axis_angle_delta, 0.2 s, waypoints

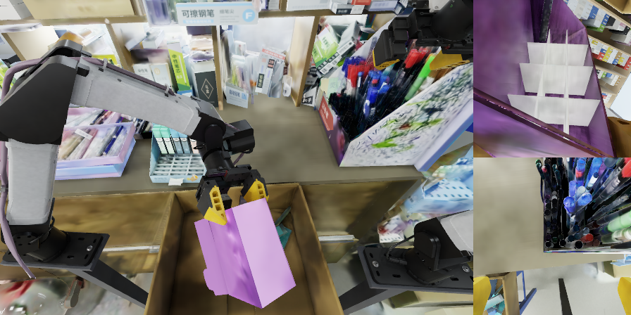R 277 -349 328, 51 0 -86, -1 -100 0, 94. L 33 -31 155, -89 -45 -12, 46 -81 -36, 74. Camera -157 -43 499, 69 6 -72, 6 -100 -2

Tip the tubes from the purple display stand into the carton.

right position: 0.0 0.0 0.0
left position: 1.2 -0.7 -0.8; rotation: 0.72 0.66 0.22 7.4; gripper: 6.7
